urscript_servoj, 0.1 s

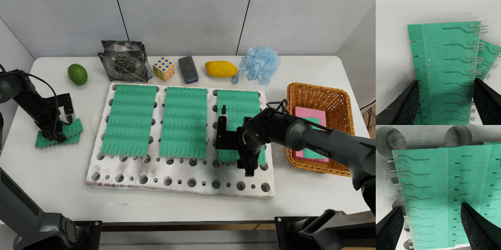R joints 34 91 -42 -5 40 -50, 226 -166 54, 9 0 -100, 99 -8 9, 68. L joints 20 120 -75 -1 58 80, 327 411 18, -14 -7 -99, -87 -46 16, 60. Camera -17 2 730, 45 -1 -89, -2 -100 0
servoj([0.5969, 1.5921, -0.7371, -0.0817, 0.7054, -0.8652]) # right
rq_move(82) # right
servoj([0.3545, 2.0956, -1.3093, -0.0111, 1.0195, 1.3996]) # left
rq_move(102) # left

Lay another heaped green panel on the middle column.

servoj([0.5942, 1.5790, -0.7541, -0.0788, 0.7352, -0.8713]) # right
rq_move(49) # right
servoj([0.3537, 2.0847, -1.3146, -0.0113, 1.0350, 1.3989]) # left
rq_move(116) # left
